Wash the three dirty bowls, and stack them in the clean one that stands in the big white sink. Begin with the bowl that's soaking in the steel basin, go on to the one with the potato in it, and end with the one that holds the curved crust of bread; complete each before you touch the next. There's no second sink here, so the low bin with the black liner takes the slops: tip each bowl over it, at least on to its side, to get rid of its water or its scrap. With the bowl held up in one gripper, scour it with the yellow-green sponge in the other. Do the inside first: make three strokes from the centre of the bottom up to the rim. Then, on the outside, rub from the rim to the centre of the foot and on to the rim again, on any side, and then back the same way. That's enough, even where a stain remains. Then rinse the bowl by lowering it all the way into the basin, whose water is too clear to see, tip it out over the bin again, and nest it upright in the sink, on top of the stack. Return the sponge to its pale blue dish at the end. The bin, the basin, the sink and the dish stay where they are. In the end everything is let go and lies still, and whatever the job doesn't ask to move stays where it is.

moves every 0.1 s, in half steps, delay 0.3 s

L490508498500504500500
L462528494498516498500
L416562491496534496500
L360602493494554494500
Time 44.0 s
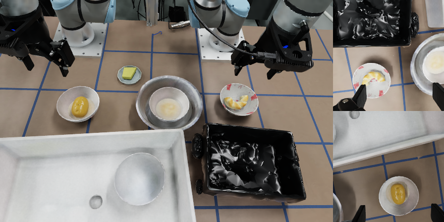C560 R429615337495600493401496515087 L563613340497600506400496507088

L302640504492576494500
L330620508492564494500
L294644530490578494500
L261666564488590492500
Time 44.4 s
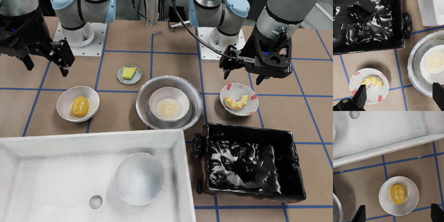C560 R429615337495600493401496515087 L554620339499600504402498519088

L303636560490576494500
L271660598488590492500
L331618582492566494500
L303642624490582494500
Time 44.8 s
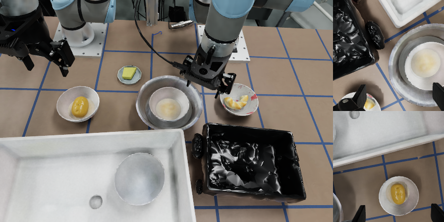C560 R429615337495600493401496515087 L530637342502600500413502550088

L353606599492562496500
L327630646490578494500
L371600617492560496500
L354620661490574496500
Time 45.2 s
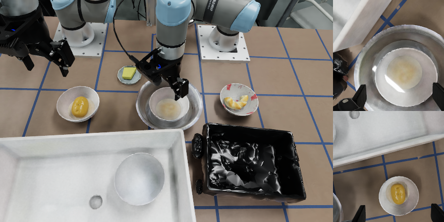C560 R429615337495600493401496515087 L506653352504600495434506575088

L352630695488582496500
L382606665490568496500
L390608685488572496500
L408600685488568496500
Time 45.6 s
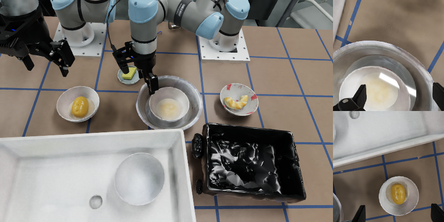C560 R429615337495600493401496515087 L487667368504599490458511590088

L424590677488564496500
L445572647490552498500
L465548600494536498500
L481528560496522500500
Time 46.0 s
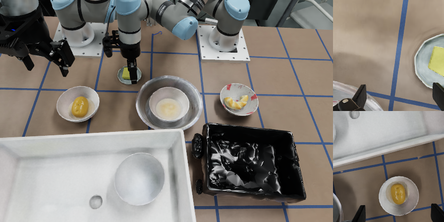C560 R429615337495600493401496515087 L473680390501599484487516598088

L490516532498512500500
L496508516
L498504508
L500502504
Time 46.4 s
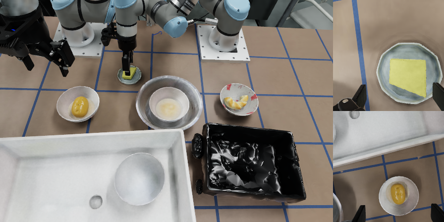C560 R429615337495600493401496515087 L468687404499598481505519598088

hold
hold
hold
R500500500500500500460 L500510500500500500477
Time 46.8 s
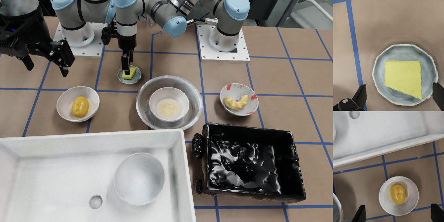C560 R429615337495600493401496515087 L467688406499598481506519598088

R500500500500500500460 L500520500500500500477
R500500500500500500460 L500532500500500500477
L500540500
R500500500500500500460 L500538498500500500492
R500500500500500500466 L500540498
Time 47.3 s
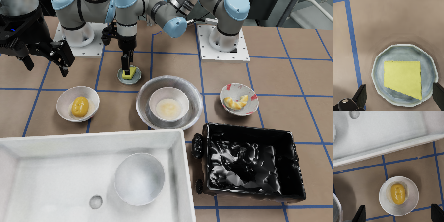C560 R429615337495600493401496515080 L467689406498598481507519598080

R500500500500500500476 L500542498
R500500500500500500476 L500536498
R500500500500500500488 L500530498
L500520498
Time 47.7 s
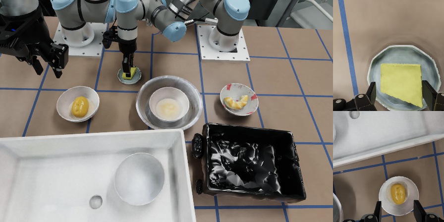C560 R429615337495600493401496515041 L467693406498598481507519598065

L500512498
L500508498
L502504498
L502502498500500500460
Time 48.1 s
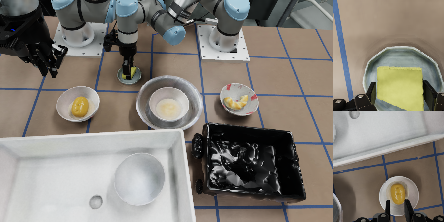C560 R429615337495600493401496515023 L467697406498598481507519598065

L502500500500500500460
L500500500500500500460
hold
L500500500500500500460
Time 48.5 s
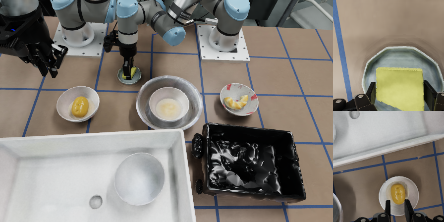C560 R429615337495600493401496515023 L467698406498598481507519598065

L500500500500500500460
L500500498500500500460
L500500500500500500460
hold
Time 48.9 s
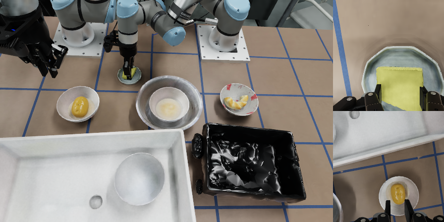C560 R429615337495600493401496515023 L467698406498598481507519598048

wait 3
L500496500
L500492500
L500480500
L500470500
L498462498
L498458498
L498458498
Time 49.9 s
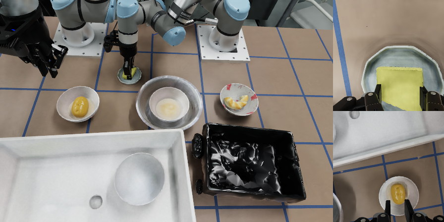C560 R429615337495600493401496515023 L468697406499598481507519598048

L498462498
L498464498
L498468498
L498470498
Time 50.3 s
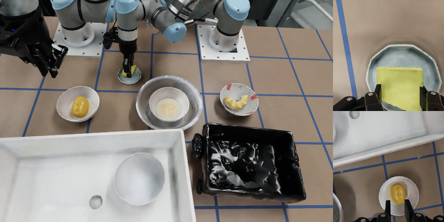C560 R429615337495600493401496515023 L468693406499598481507519598048

L498472498
L498472498
L498474498
L498476498
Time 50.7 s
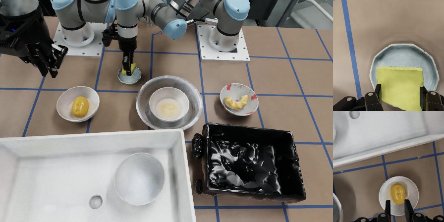C560 R429615337495600493401496515023 L468690406499598481507519598048

L498478498
L496480498
L496482498
L496484500
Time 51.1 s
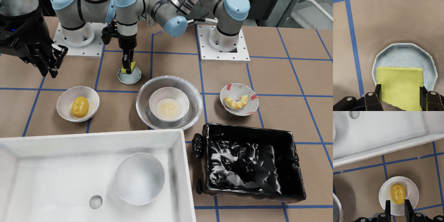C560 R429615337495600493401496515023 L468687406499598481507519598048

L498484500
L498486500
L498486498
L498486498
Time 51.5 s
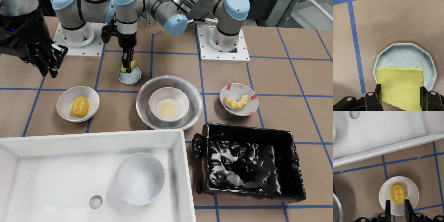C560 R429615337495600493401496515023 L468686406499598481507519598048

L498486498
L498486498
L498486498
L498486498
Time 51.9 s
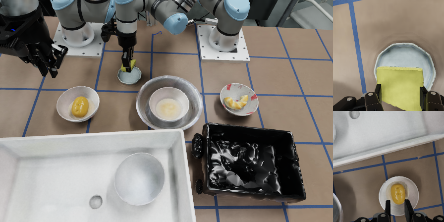C560 R429615337495600493401496515023 L468684406499598481507519598048

L498486498
L498488498
L498488498
L498490498
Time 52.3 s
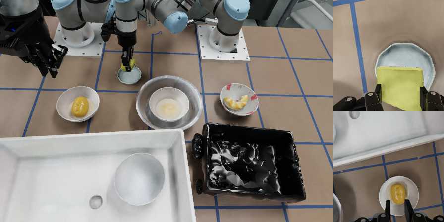C560 R429615337495600493401496515023 L468683406499598481507519598048

L498492498
L498494498
L498494498
L498494498
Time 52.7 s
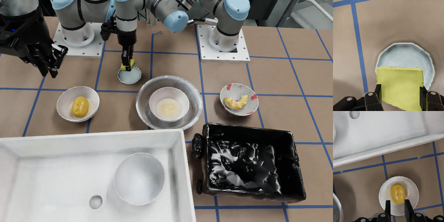C560 R429615337495600493401496515023 L468683406499598481507519598048

L498496500
hold
hold
hold
L500498496500498500490
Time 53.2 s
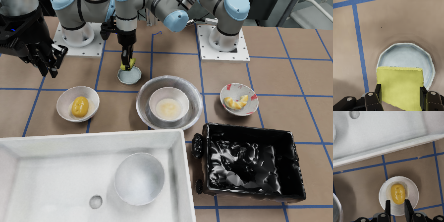C560 R429615337495600493401496515023 L468682406499598481507519598048

L506494482502490500490
L516486464502478502490
L529478438504464504490
L545470412504448504490
L563460387506432506490
L583450365506418508490
L603442349506404508490
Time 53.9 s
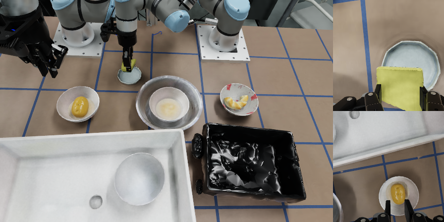C560 R429615337495600493401496515023 L469680402499598481499519598048

L626432335506392510490
L648424327506380510490
L672416324506370512490
L639434367504398510490
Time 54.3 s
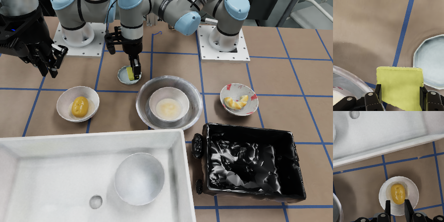C560 R429615337495600493401496515022 L478675387502599484467516593048

L655428368504392510490
L675422372504384510490
L707410370504368510490
L671428398502394508490
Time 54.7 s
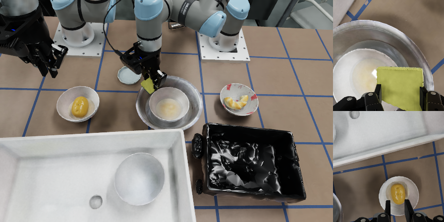C560 R429615337495600493401496515022 L496666367505599488426512567048

L691420406502384508490
L709414416502378508490
L737402424500362510490
L693422444500390508490
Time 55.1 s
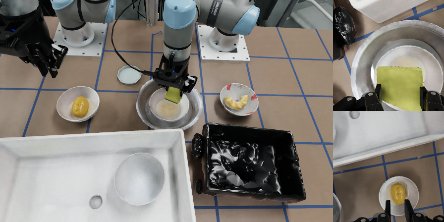C560 R429615337495600493401496515022 L517656352506600492403508525048

L706416456500382508490
L716412472500378508490
L736402484500366508490
L688422492500392506490
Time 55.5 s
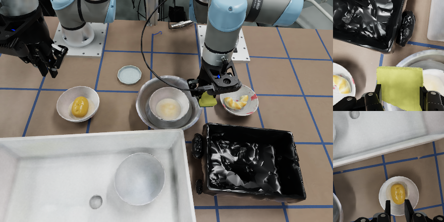C560 R429615337495600493401496515022 L542646343505600496403504474048

L692418506500388506490
L690416522500386506490
L700412534500380506490
L700408548500376506490
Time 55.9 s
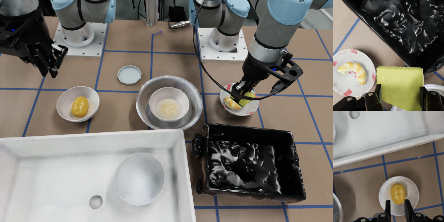C560 R429615337495600493401496515022 L568636340504600498428502431048

L693410558500378504490
L675416564500386504490
L655424566498396504490
L631432565498408502490
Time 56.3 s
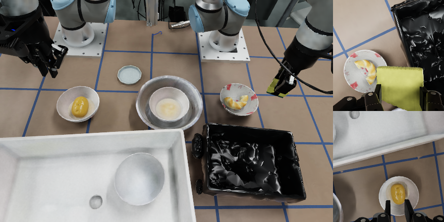C560 R429615337495600493401496515022 L591625343502600500469500405048

L607444559498422502490
L582454549500438502490
L558468535500456502490
L536480524500472502490
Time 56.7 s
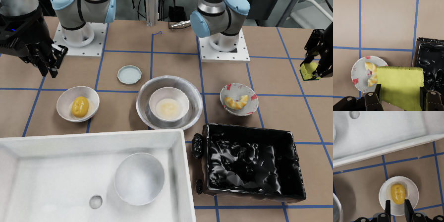C560 R429615337495600493401496515022 L610616350501600500513500401048

L522488514500484502490
L512494506500492500490
L506498504
hold
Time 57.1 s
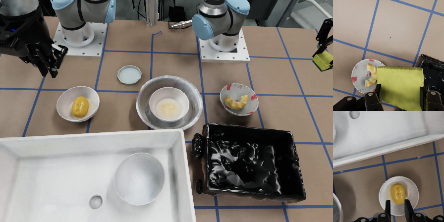C560 R429615337495600493401496515022 L618612355500600500533500406048

hold
hold
hold
hold
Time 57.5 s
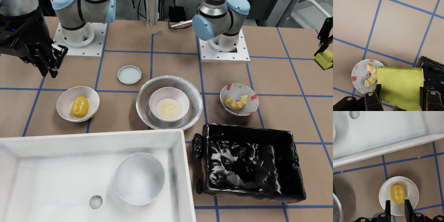C560 R429615337495600493401496515022 L619611356500600500536500407048

R516514498
R556554493500498494500
R618612493500496490500
R684678504502494482500
R662656508502494484500
R704694536502492482500
R654648534502494486500
R689682568504492484500
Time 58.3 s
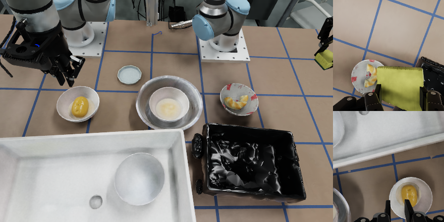C560 R440626336498600493401499514022 L619611356500600500536500407048

R643638559504494488500
R671668594506492484500
R679678622508492482500
R643644607508494486500
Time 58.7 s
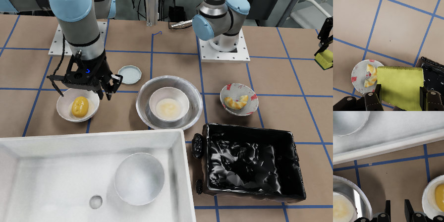C560 R462646340505600494401506511022 L619611356500600500536500407048

R633638617508494486500
R599606599506496490500
R569574573504496494500
R542548548
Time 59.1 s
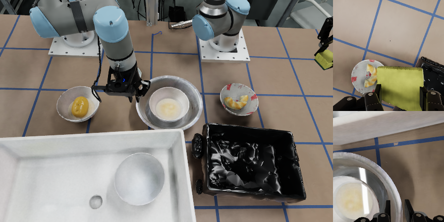C560 R482666351512599496401512508022 L619611356500600500536500407048

R522526526
R510514514
R504508506
R502504504
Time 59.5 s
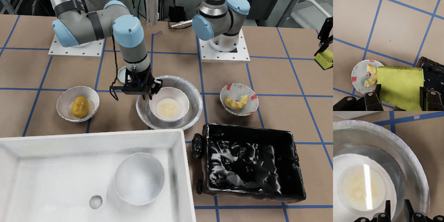C560 R491676361515599498401515507022 L619611356500600500536500407048

R502502502
hold
hold
R500514502500502494500
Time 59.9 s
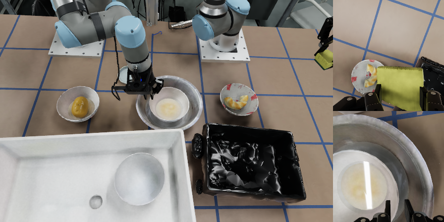C560 R492677362516599499401516506022 L619611356500600500536500407048

R500526500500502488500
R500528500500502486500
R502534498500500490500
R504538500500500494500
R506542500
R508544500
R508546500
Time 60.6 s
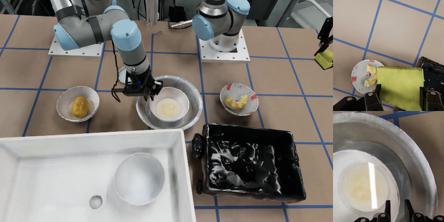C560 R492680362520598498402520507022 L619611356500600500536500407048

R508542500
R506534500
R504524500
R502516500
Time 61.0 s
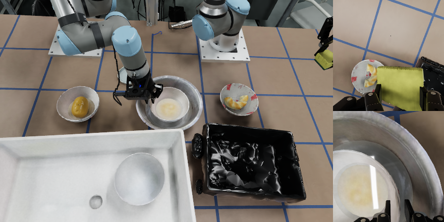C560 R493685362521598498402521507022 L619611356500600500536500407048

R502510502500500500477
R502506502500500500477
R500504502500500500477
hold
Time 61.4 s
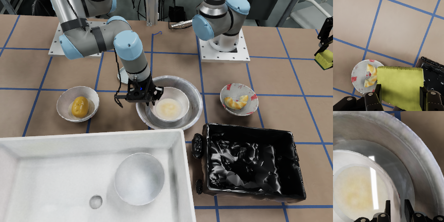C560 R494688362521598498402521507022 L619611356500600500536500407048

R500502502500500500492
R500502500500500500492
R500502502500500500492
hold
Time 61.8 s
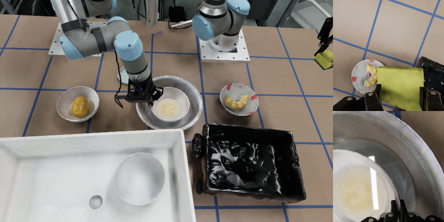C560 R494688362521598498402521507008 L619611356500600500536500407048

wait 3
R500496502
R500492500
R500480500
R500468500
R500456498
R500450496
R500448498
R500446498
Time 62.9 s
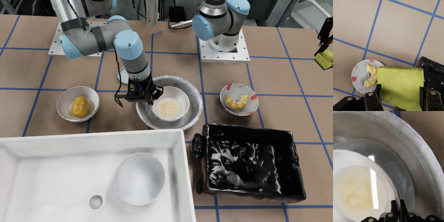C560 R494687362521598499402521507008 L619611356500600500536500407048

R500454498
R500452496
R502452496
R502450496
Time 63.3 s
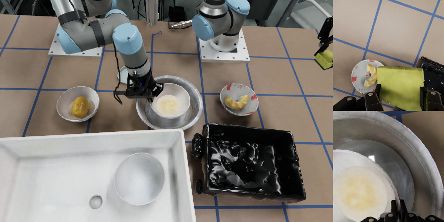C560 R494681362521598499402521507008 L619611356500600500536500407048

R502448496
R502446498
R500446498
R500452498
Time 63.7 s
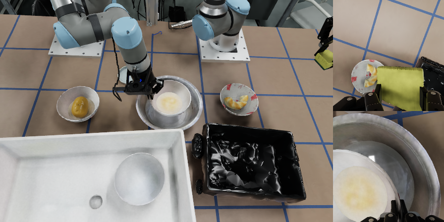C560 R494676362521598499402521507008 L619611356500600500536500407048

R500452498
R500452498
R500448498
R500446498
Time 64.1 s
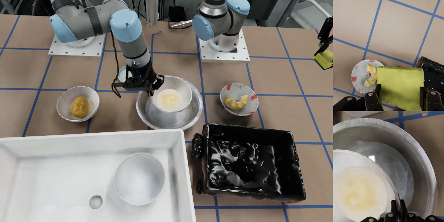C560 R494671362521598499402521507008 L619611356500600500536500407048

R502446498
R502446496
R502452496
R500464498
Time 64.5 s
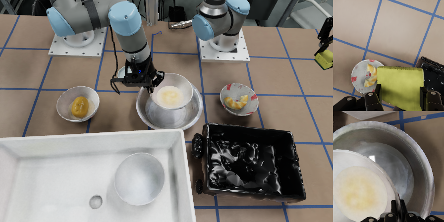C560 R494665362521598499402521507008 L619611356500600500536500407048

R500476498
R500484498
R500490498
R500492498
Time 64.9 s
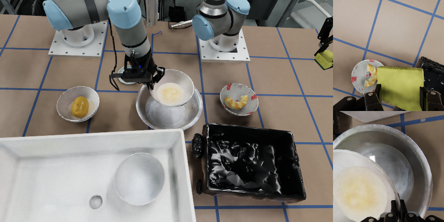C560 R494660362521598499402521507008 L619611356500600500536500407048

R500494498
R500494498
R500494498
R500496498
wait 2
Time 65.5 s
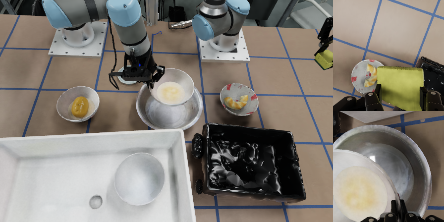C560 R494659362521598499402521507008 L619611356500600500536500407048

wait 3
R504500496
R514494482
R530484462
R547476440500502500492
R569466417
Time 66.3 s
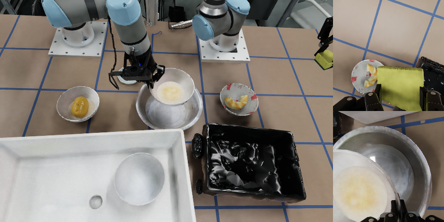C560 R494658362521598498402521507008 L619611356500600500536500407048

R589460397500504502492
R607454381
R625454369500506502492
R639456363500506502492
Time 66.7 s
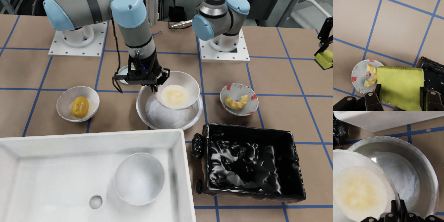C560 R499655355521598498403521507008 L619611356500600500536500407048

R649460363500506502492
R657466366500506502492
R661474374500506502492
R661484386500506502492
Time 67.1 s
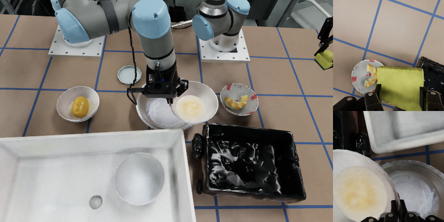C560 R513649339520598497403520509008 L619611356500600500536500407048

R659492400500506502492
R651500417500506502492
R643508433498506502492
R629514447498506502492
